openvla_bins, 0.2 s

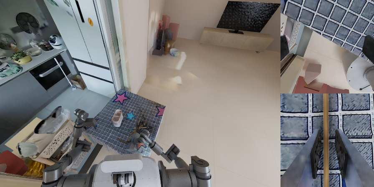R -126 534 1190, -44 44 79, 38 -70 60, 17. L -518 365 1151, 1 67 74, 100 -4 2, 94. Camera 1257, -1 -67 -74

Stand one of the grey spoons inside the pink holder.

128 125 128 130 128 129 43 128 128 128 128 128 128 255
